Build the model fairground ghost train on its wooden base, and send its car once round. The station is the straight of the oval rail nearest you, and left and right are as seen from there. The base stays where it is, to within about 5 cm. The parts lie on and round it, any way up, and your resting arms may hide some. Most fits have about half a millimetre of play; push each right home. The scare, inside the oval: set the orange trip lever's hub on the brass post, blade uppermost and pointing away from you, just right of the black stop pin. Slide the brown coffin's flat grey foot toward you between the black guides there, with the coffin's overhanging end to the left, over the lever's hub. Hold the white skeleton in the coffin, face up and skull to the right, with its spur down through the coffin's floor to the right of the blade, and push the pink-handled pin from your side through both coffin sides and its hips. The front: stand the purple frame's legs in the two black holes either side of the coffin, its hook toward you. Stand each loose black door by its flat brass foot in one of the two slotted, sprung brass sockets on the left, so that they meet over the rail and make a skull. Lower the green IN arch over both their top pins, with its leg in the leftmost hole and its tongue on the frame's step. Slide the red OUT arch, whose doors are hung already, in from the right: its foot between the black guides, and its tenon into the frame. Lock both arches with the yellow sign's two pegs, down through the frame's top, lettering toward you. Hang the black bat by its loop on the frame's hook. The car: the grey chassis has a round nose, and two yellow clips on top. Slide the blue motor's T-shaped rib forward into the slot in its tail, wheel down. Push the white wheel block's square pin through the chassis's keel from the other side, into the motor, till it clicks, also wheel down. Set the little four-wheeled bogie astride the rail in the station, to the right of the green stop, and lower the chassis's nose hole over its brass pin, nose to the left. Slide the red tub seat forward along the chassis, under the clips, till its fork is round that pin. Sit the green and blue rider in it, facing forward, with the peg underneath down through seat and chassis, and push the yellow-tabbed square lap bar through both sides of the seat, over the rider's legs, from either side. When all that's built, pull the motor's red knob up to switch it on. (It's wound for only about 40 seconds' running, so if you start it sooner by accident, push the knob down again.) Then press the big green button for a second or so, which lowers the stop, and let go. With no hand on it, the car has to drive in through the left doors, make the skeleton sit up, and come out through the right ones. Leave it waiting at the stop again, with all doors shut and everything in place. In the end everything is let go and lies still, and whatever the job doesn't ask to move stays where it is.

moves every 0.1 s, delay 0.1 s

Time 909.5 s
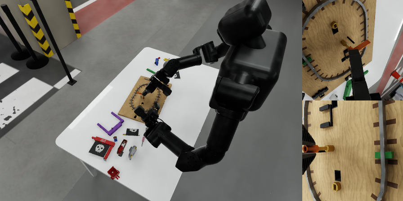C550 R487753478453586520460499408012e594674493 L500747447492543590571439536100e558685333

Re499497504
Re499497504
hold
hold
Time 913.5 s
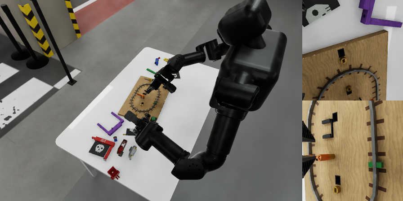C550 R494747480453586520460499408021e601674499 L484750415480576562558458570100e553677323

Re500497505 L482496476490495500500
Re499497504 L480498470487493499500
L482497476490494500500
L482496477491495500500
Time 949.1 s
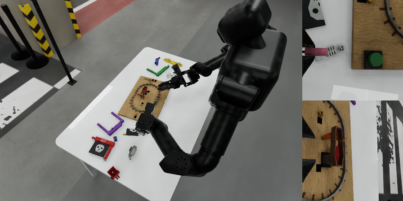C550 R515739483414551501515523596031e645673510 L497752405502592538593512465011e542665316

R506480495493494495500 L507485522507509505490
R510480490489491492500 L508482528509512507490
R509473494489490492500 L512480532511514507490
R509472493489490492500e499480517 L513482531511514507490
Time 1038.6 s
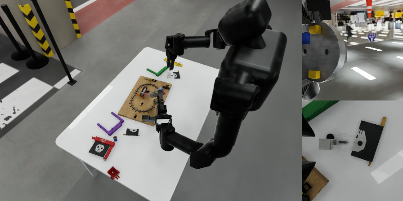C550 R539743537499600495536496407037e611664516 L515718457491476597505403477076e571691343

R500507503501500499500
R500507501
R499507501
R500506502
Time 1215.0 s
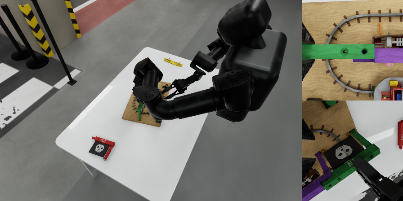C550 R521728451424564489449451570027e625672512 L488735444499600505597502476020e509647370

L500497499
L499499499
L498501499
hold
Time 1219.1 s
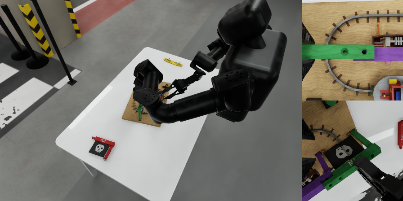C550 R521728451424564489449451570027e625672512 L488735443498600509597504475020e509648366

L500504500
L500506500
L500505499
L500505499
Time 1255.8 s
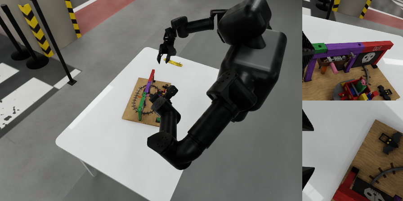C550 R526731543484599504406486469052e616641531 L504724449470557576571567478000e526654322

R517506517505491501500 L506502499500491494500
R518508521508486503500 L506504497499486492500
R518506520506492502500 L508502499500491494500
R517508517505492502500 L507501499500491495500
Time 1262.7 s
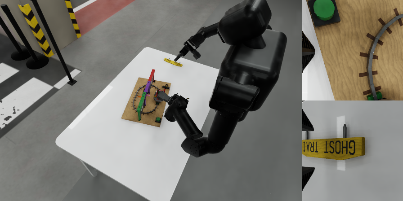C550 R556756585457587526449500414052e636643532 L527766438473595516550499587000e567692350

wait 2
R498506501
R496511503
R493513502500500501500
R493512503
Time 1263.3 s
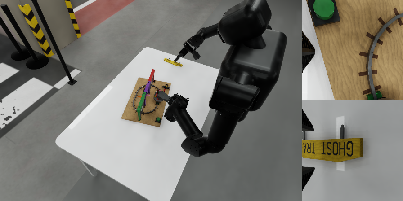C550 R555759586457587526449500414052e634644531 L527766438473595516549499587000e567692350

R496508501
R496506501
R495507502
R494508501
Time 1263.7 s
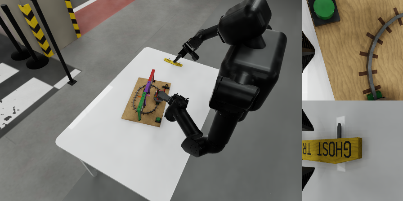C550 R554762587457586526449500414052e631647530 L527766438473595516549499587000e567692350

R495507501
R496505501
R496505501
R495506501
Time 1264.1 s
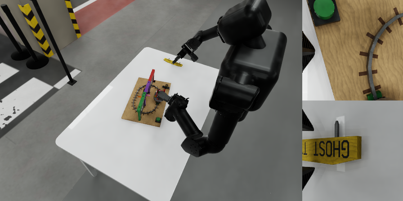C550 R552765588457586526449500414052e627650529 L527766438473595516549499587000e567692350

R496505500
R497502499
R498501499
R498500499500500500460
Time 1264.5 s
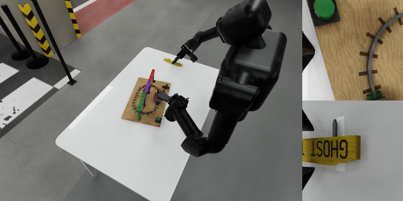C550 R552766588457586526449500414052e626651528 L527766438473595516549499587000e567692350

R498500499499500500460
R498500499499500500460
R499501499500500500466
R499501499500500500466
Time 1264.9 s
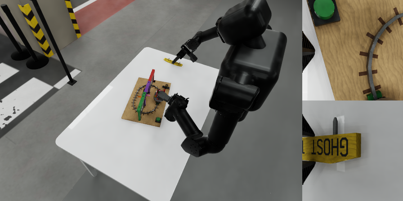C550 R551766588457586526448500414036e625651528 L527766438473595516549499587000e567692350

R499500499500500500466
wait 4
R500494499 L502495499
R500488500 L504489499
R498478499 L507483499
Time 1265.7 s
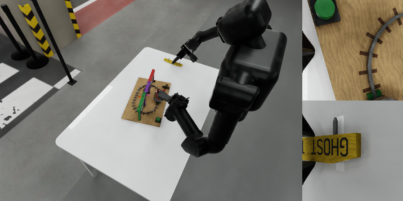C550 R551765587457587525449500414036e626650529 L528765438473595516550499587000e567692349

R495470497 L508479499
R487467480497501501490 L513468498503499499525
R482467467494502501490 L516459496505498498525
R477467458493502502490 L515454494509496497521
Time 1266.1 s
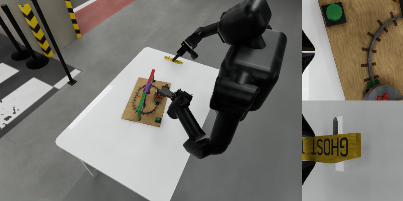C550 R549754579459588523447497416036e633643532 L533751437475595519548495587016e571692346

R478467459494503502490 L512452495511495496509
R482472464494503502490 L507458495511495496500
R484476469494502502490 L504463498511495497500
R487480474495502501490 L502467498509495497500
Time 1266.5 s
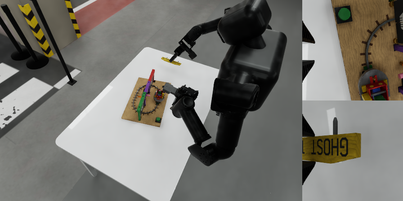C550 R543744563458590516443488419036e636638533 L537734436478592533542479588024e575691340

R486480474495502501490 L501469501510496496500e497494485
R485480473495503501490 L497470502511495496500e493493483
R486480474495503501490 L496472502510495497500
R486481473495503501490 L494473505510496497500
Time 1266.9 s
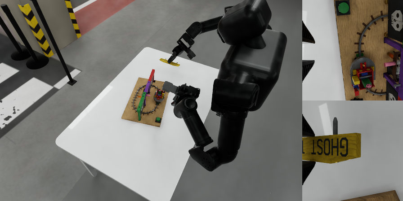C550 R538737551459591510440482422036e637637534 L537721438481587545535463586024e575689335

R486481473494503501490e501504499 L492474506510496496500
R485481473494503502490e500505499 L489475506510495496500
R485483471494503502490 L487476508511495497500e491496491
R486484470494503501490 L485477510511495496500e488496492
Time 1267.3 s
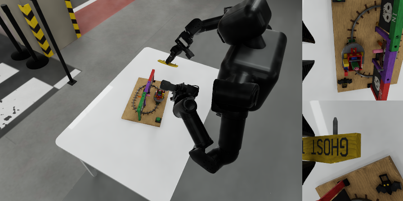C550 R533731539459591504437475427036e637638533 L534710441483580557528448581024e575688333

R485484471494503501490 L484478509510495497500
R485484472494503501490 L479478512510495497500
R484484471494503501490 L477478515510496496500e485501506
R484484471494503502490 L475480516509495497500e483501507
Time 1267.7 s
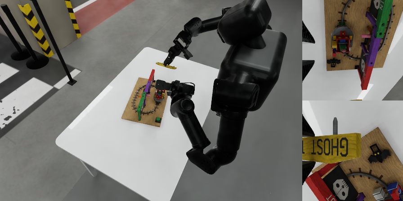C550 R528725527459591497433468432036e635639533 L527701446483572568520435573024e571688334

R484485470494503502490 L476486514507496498500
R485486470493504501490 L479489514506498498500
R486487470493503501490 L479491513505498498500
R486487471494503501490 L485498512503498499500
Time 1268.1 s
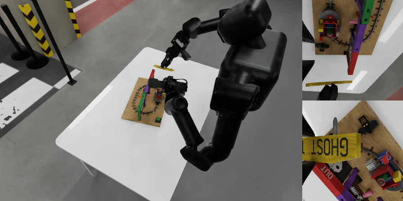C550 R524721515458590491431462438036e632641533 L520696451483566573516429569024e566688337

R485488469494504501490e492513495 L491505511
R485488468494503501490e492515494 L496509511
R486489468493503501490 L498506507
R485489469493504501490 L500503502
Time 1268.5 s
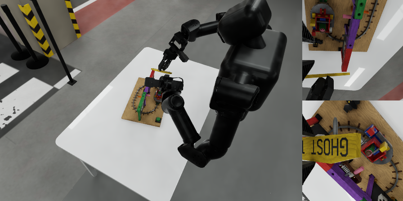C550 R518716501457589484429456446036e628645531 L516698456482565574514428568024e564689340

R486490470494503501490
R486491469494503501490 Le496498496
R485491468494503501490 Le496498496
R486492469495503501490
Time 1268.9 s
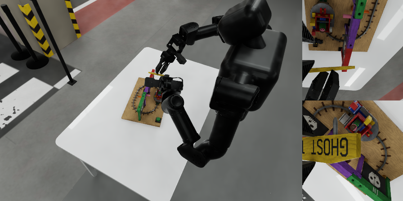C550 R513713489456587479427452452036e624649529 L516698456482565574514428567024e563689340

R491495482497502500490
R493496486498501500490
R492496487498502500490
R492495484497502501490
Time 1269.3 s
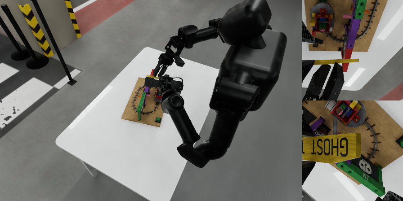C550 R510711480456586476426450456036e620652527 L516698456482565574515428567024e563689340

R493496487e495510494
R495498492e496508495
R495498494498501500490
R496499497
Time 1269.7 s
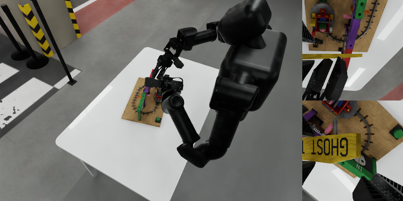C550 R508710474455585474426448458036e618655524 L516698456482565574515428568024e563689340

R496499496
R496499496499502500490
R496499495
R497499495
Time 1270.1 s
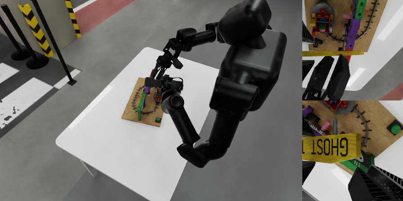C550 R507710472455585473425448460036e616656524 L516698456482565574515428568024e563689340

R498499498
hold
R499500502
R499500502
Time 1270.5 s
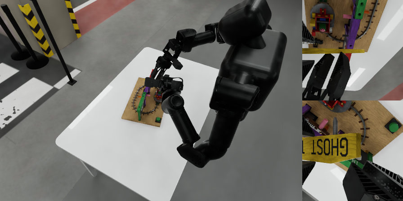C550 R506710471455585473425448460036e616656523 L516698456482565574515428568024e563689340

hold
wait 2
L498503504
L497507508
L497509509
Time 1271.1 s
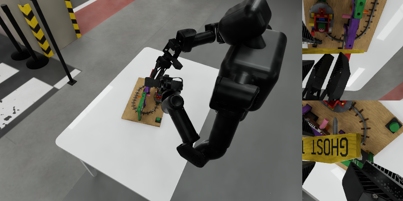C550 R506710471455585473425448460036e616656523 L515699457482565574515428568024e562689340

L498509509
L498508509
L499507508
L500504505
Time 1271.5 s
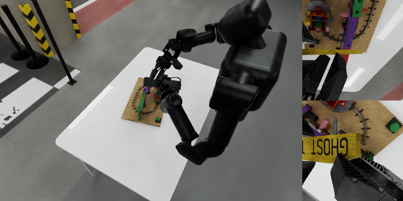C550 R506710471455585473425448460036e616656523 L514702460482565574515428568024e562690343

L501504504
L500504505
L500504505
L500504505
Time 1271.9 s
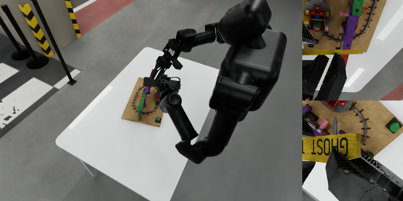C550 R506710471455585473425448460036e616656523 L514703462482565574514428568024e562690344

L500505505
L500504505
L500502503
L501501501
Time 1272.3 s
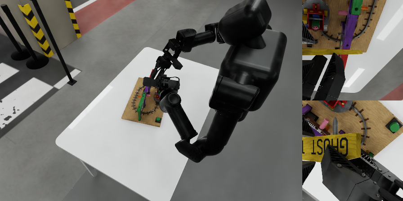C550 R506710471455585473425448460036e616656523 L513705463482565574514428568024e561690345

L501501500500499499476
L501501500500499499476
L501500500500500500483
L500500500500500500492
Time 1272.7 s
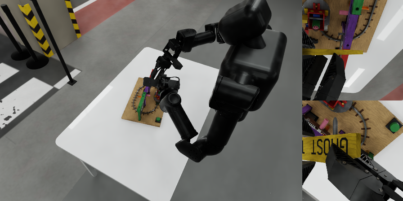C550 R506710471455585473425448460036e616656523 L514705463482565574514428568009e562690346

L500500500500500500492
L500500500500500500492
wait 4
R500500500500500500514
R500500500500500500512
R500500500500500500511
R500500500500500500505
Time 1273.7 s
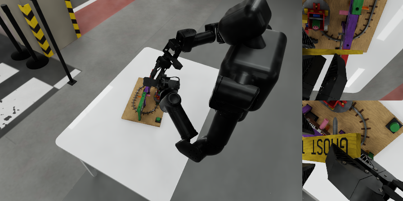C550 R506710471455585473425448460046e616656523 L514705463482565574514428568009e562690346

hold
hold
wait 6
R503495502
R505489504
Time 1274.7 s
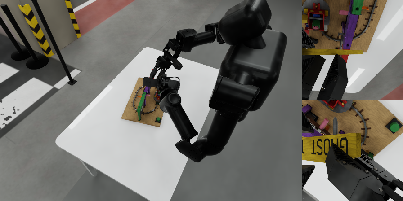C550 R507710472455585473425448460047e616656524 L514705463482565574514428568009e562690346

R508483505
R510480505
R502482514505500498500 L495503501501506505492
R493485523510500496500 L490506501502512511492
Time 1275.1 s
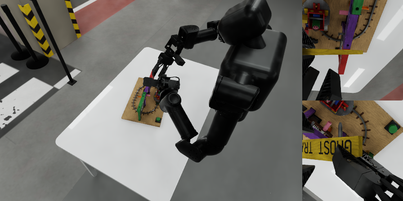C550 R510704474456586474424449460047e617653525 L514705464483565574516427567009e561690345

R484490525514499494500 L485508499501514514492
R482497525517499492500 L486507499502514513492
R481499521515499494500 L487506499502513513492
R483499518511500495500 L488507499501513513492
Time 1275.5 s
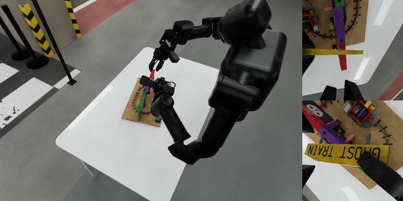C550 R503701485465593495420467450047e607649524 L509708464487558580545431557009e551685340

R491500511506500497500 L490506500502514513492
R497500503 L489506500502515513492
L490506500501514513492
L490505500502514513492
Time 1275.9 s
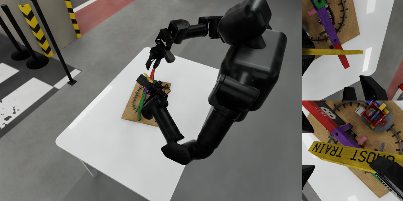C550 R501701488467594499419471449047e602648522 L505709464493554584566439545009e544681337

L492506501502514512492
L491506500501514513492
L492504501502514513492
L491505500502514513492
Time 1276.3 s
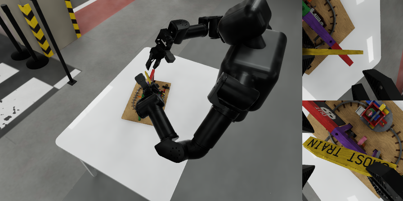C550 R501701488467594499419471448047e602648522 L502711465501551586584453528009e537676336

L492506500502514513492
L491506501502514513492
L491506501502514513492
L490506501502514513492
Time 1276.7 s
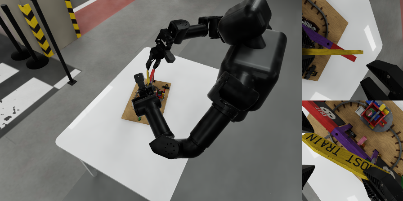C550 R501701488467594499419471448047e602648522 L499714465510549586596472505009e531671336

L490507500502514512492
L489507500502514512492
L488508500502514513492
L489507502503513512492
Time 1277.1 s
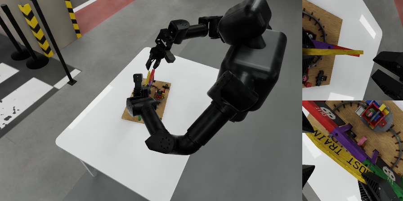C550 R501701488467594499419471448047e602648522 L495716465519549585598490483009e527669339

L493505501502508507492
L496506500500503503492
L498506501500502502492
L499507502
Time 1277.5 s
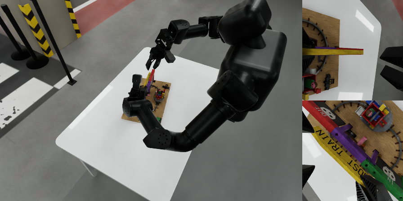C550 R501701488467594499419471448047e602648522 L493719465522550584597498476009e526669342

L499507501501502501492
L499507501501502502492
L499505501
hold
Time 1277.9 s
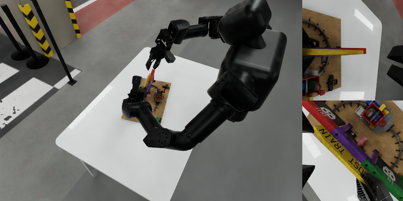C550 R501701488467594499419471448047e602648522 L492722465523550584597499474009e526670343

hold
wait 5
L499502500
L499504500499500500492
L500505500
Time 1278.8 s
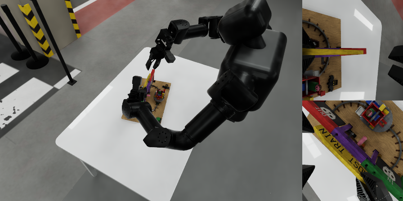C550 R501701488467594499419471448047e602648522 L492722465523550584597500474009e526670344

L500505500
L500505499
L500505499
L501503500
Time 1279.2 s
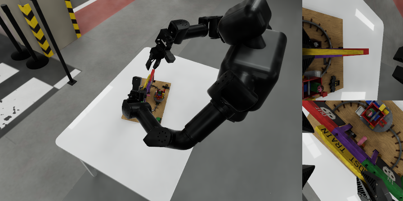C550 R501701488467594499419471448047e602648522 L492724465523550583597500474009e526670345

L501502500
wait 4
L502503499
L502504499500499500492
L503505499500498500492
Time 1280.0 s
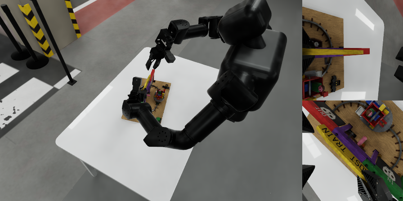C550 R501701488467594499419471448047e602648522 L492725465523550583597500474009e526670345

L503505499500498500492
L501503499
hold
hold
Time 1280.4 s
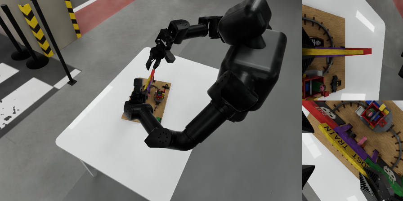C550 R501701488467594499419471448047e602648522 L493726465521550584597500476009e527671344

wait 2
L500502499500499502492
L501504498500499503492
L502504499
L501503499
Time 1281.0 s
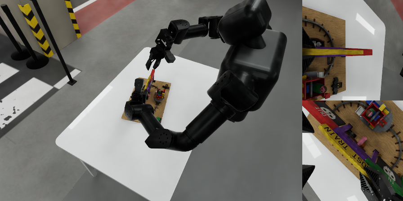C550 R501701488467594499419471448047e602648522 L493727465519551584597502477009e528671343

hold
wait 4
L500503499
L500505500
L500506500
